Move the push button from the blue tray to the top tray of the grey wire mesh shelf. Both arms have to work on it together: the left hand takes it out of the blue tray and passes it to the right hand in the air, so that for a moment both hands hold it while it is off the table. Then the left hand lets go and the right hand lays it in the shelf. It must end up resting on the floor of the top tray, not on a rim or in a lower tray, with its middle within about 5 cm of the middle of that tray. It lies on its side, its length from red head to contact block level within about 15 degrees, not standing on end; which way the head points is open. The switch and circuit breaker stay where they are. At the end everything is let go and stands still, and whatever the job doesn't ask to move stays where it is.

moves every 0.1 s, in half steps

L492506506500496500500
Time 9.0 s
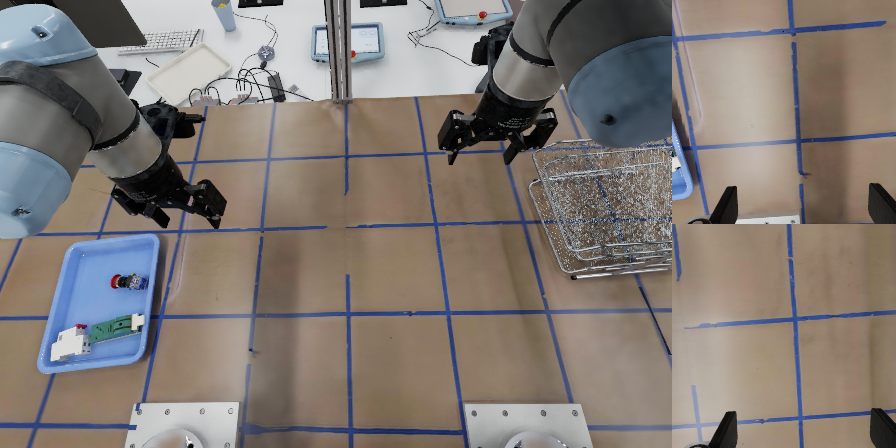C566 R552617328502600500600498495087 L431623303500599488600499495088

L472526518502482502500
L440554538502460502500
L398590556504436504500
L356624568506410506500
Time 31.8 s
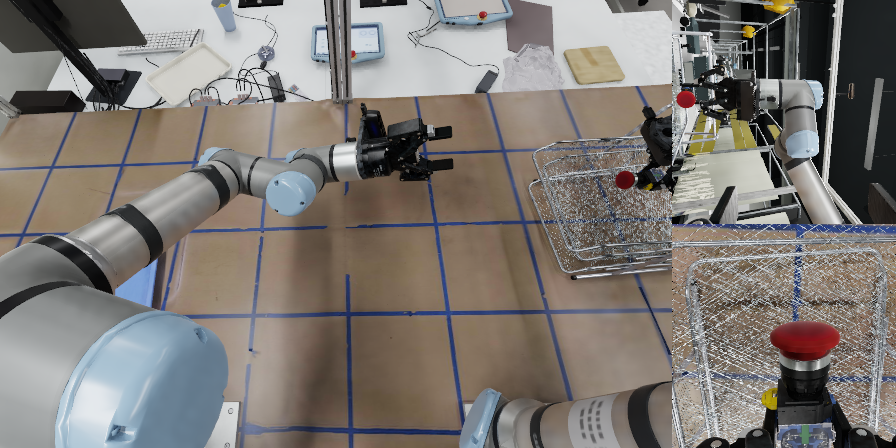C566 R655652337516599501495500600038 L547617336595471491471404503087

hold
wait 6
R500512500
R500522500
R500532500
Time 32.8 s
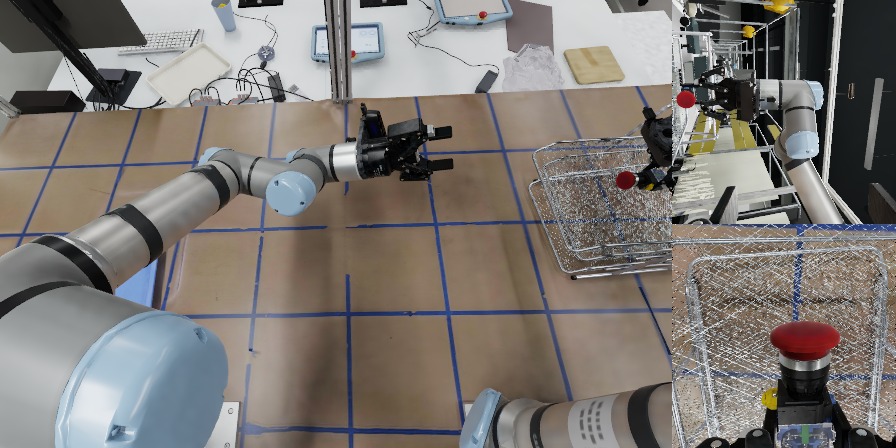C566 R655652337517599501494500600038 L547617336595471491471404503087

R500540500
R500546500
R500546502
R500548502
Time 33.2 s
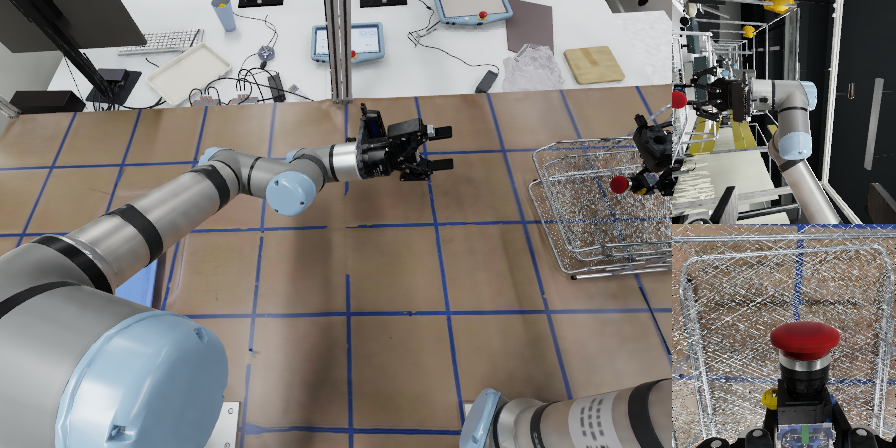C566 R656657337517599501494500600038 L547617336595471491471404503087

R500548502
R500542500
R500536500
R498530500
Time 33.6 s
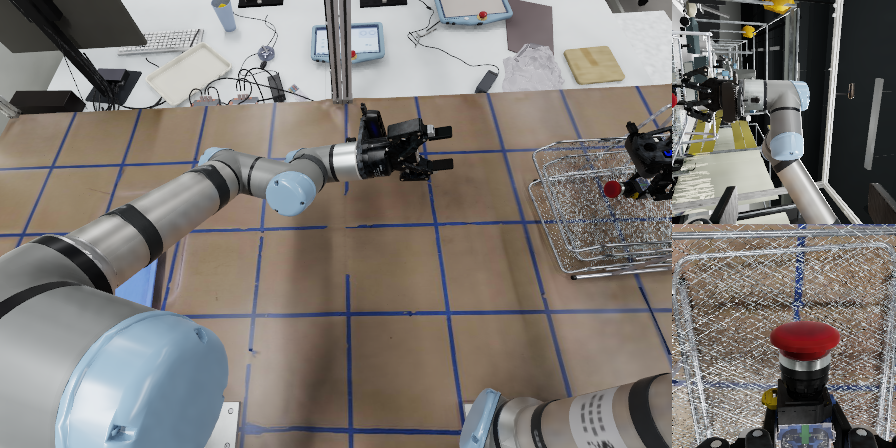C566 R656662337517599501494500600038 L547617336595471491471404503087

R498524500
R498518500500500500515
R500512500500500500515
R500508500500500500515
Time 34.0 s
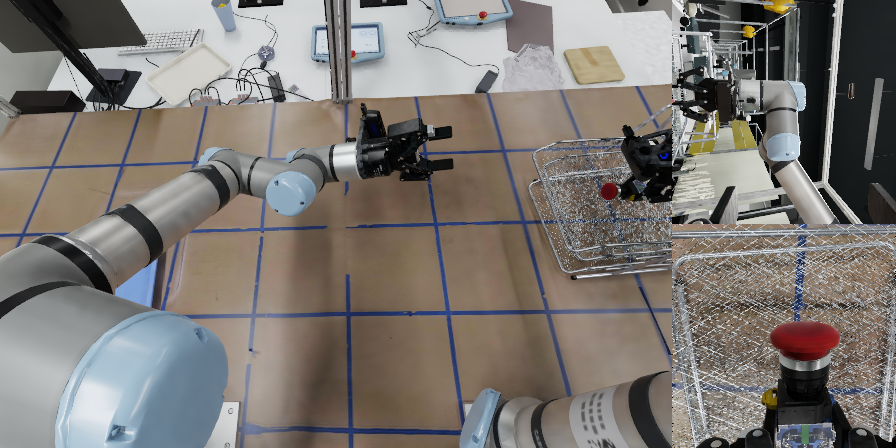C566 R655664337517599501494500600038 L547617336595471491471404503087

R500506502500500502515
R500506502500500502514
R500504500
hold
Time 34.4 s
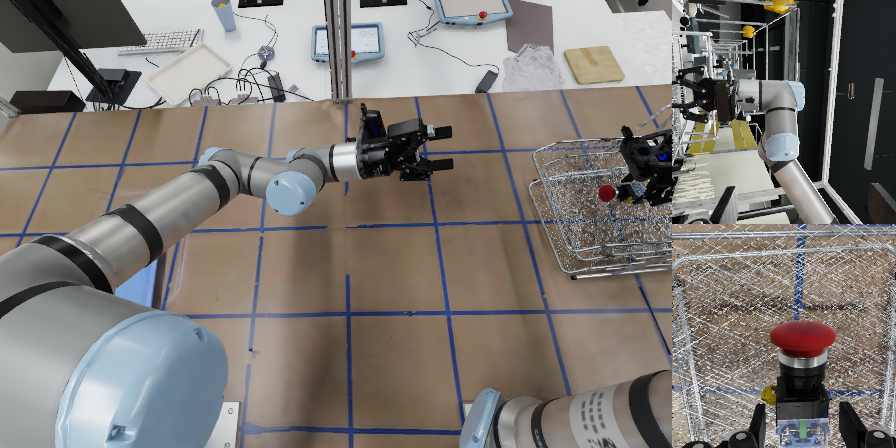C566 R655664337516599501494500600053 L547617336595471491471404503087

hold
hold
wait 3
R496480500500500498513
R492460500500500498513
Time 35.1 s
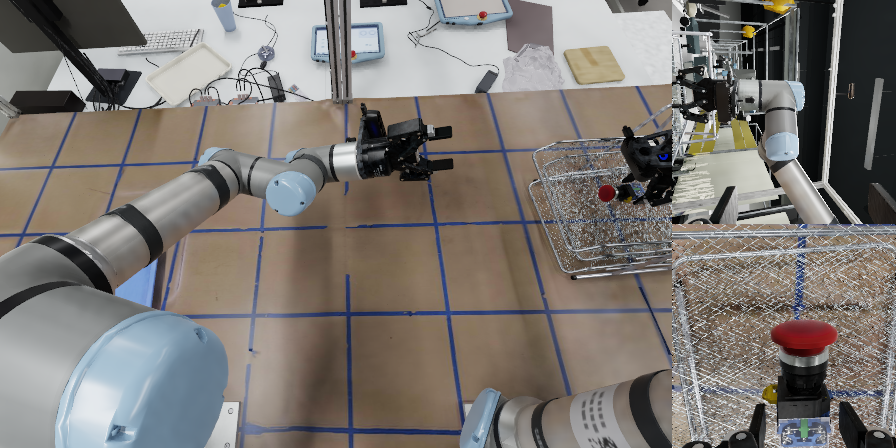C566 R655664337516599501494500600053 L547617336595471491471404503087

R486416500500500498513
R478378500500500500513
R474348500
R470330500
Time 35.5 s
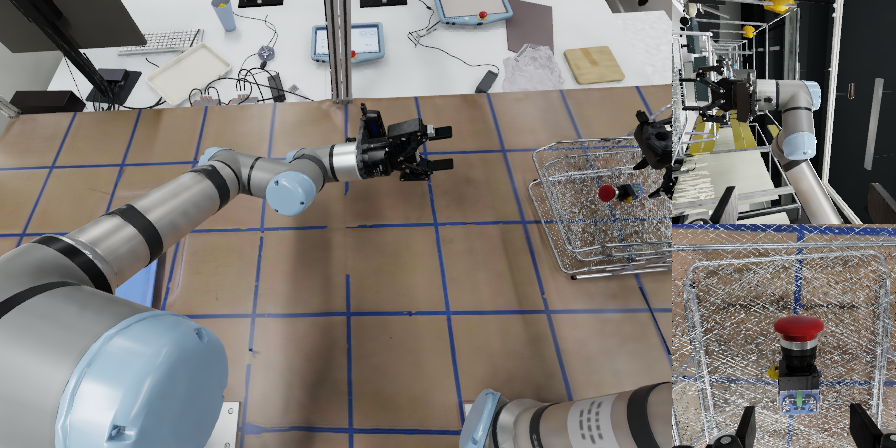C566 R654652337516599501495500600066 L547617336595471491471404503087

R472340498
R472354498
R480396498
R486432500
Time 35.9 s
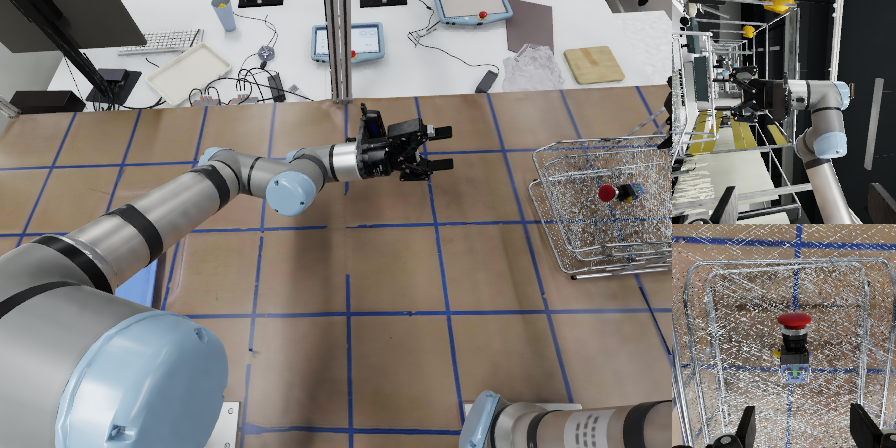C566 R651636337516599501495500600066 L547617336595471491471404503087

R490460500
R494478500
R496488500
R496494500
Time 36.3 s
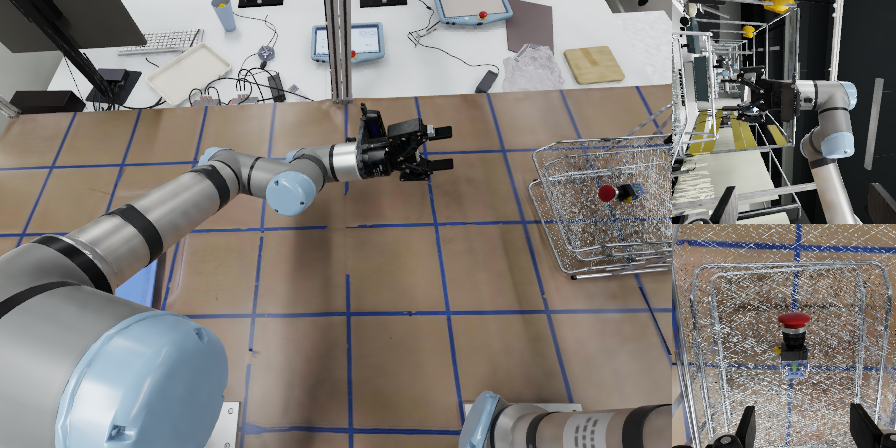C566 R650632336516599501495500600066 L547617336595471491471404503087

R498496500
hold
hold
hold
